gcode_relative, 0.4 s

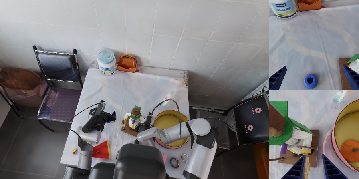R 368 -59 197, 63 1 -77, -11 -99 -10, 31. L 442 205 222, 81 -15 -57, -18 -98 0, 103. Camera 28 0 1264, 49 3 -87, 11 -99 2

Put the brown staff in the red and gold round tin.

T1 G91 G1 X-1.0 Y35.1 Z16.7 A-1.3 B-5.3 C15.0 S32.0
